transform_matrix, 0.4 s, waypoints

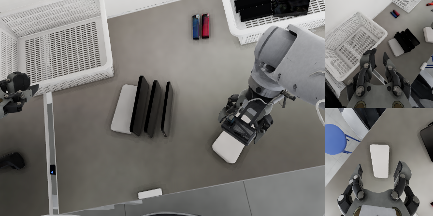R 350 -226 76, -47 34 -81, 58 81 0, 95. L 414 263 243, 67 -46 -58, -56 -83 1, 17. Camera 153 -196 890, 29 19 -94, 6 -98 -19
right matrix: -0.661 0.582 -0.474 0.350 0.471 0.813 0.342 -0.226 0.585 0.003 -0.811 0.076; gripper: 0.095
left matrix: 0.488 -0.563 0.667 0.414 -0.322 -0.826 -0.462 0.263 0.811 0.011 -0.584 0.243; gripper: 0.017

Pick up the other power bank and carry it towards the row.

right matrix: -0.661 0.582 -0.474 0.350 0.470 0.814 0.342 -0.226 0.585 0.003 -0.811 0.076; gripper: 0.094
left matrix: 0.468 -0.577 0.669 0.425 -0.332 -0.817 -0.472 0.292 0.819 -0.001 -0.573 0.252
